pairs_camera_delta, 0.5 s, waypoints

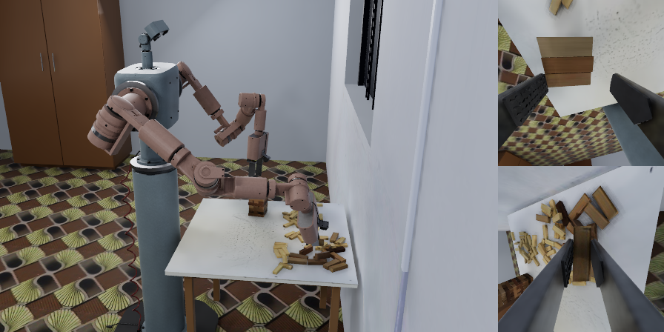R 234 261 1724, 27 66 70, -12 74 -66, 21. L 26 41 2109, -8 96 27, -35 23 -91, 82. Camera 946, 0 -94 -34

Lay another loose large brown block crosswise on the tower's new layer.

R: position x=-20 y=-79 z=+23 rotation rx=+14.6 ry=+8.3 rz=+13.4 grip=-11 | L: position x=+38 y=-23 z=-69 rotation rx=-22.2 ry=+0.3 rz=+0.1 grip=+1
